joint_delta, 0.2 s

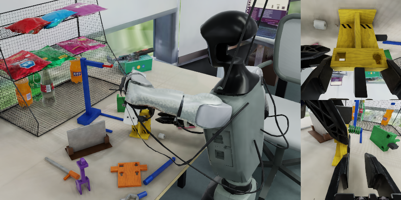R joints 0 -30 40 -33 17 14 -32, 267 -52 67, 95 26 -17, 27 -96 9, 27. L joints -107 43 -98 10 97 -40 26, 321 -10 90, 15 -50 -85, 96 28 0, 70. Camera -261 819 710, 48 -73 -49, -84 -55 0

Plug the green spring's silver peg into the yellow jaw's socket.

R499541526510514536480501 L500500500500500500500459
